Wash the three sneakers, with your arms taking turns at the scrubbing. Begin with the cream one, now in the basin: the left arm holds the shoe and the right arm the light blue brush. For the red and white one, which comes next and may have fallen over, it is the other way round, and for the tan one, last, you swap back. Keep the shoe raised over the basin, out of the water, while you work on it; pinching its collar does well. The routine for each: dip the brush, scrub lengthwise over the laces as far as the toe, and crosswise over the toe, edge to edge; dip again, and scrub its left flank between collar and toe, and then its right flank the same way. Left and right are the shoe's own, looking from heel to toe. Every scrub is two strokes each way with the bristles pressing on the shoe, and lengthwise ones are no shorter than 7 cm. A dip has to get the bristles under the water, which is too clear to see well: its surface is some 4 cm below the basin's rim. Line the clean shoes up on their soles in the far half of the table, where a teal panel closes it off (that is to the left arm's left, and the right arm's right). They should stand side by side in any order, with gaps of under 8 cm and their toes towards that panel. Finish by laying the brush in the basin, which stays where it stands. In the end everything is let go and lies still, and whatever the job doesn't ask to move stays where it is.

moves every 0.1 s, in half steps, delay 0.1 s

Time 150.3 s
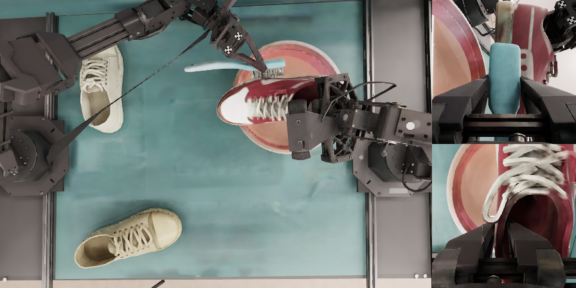C588 R545662271476596515483480596011 L524664293581507441485406468030

R501500504 L444480467498476489490
L447484464496474488490
L446488460498474487490
L460488464499482491490
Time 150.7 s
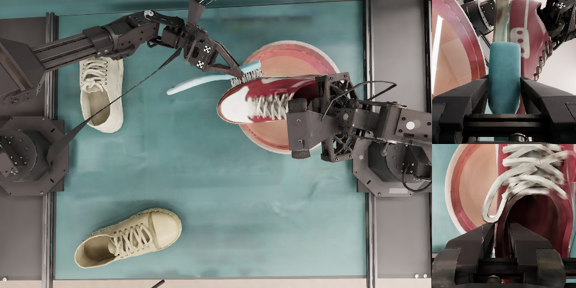C588 R545662272476596516484480597011 L513665291591500458485407467030

L472486465498490493490
L477486464500494494490
L485480482501504496490
L493474495503510499490
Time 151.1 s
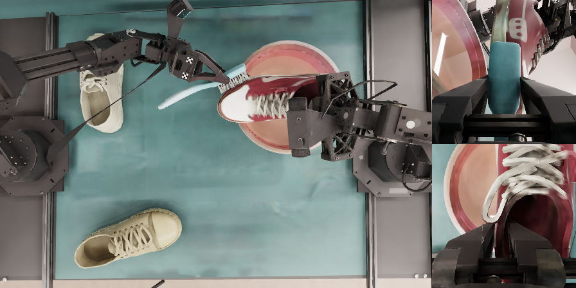C588 R546662272476596516484480597011 L507666289594498467486407467030

L497470508504512499490
L500468513505510498490
L497472514505506498490
L497476514
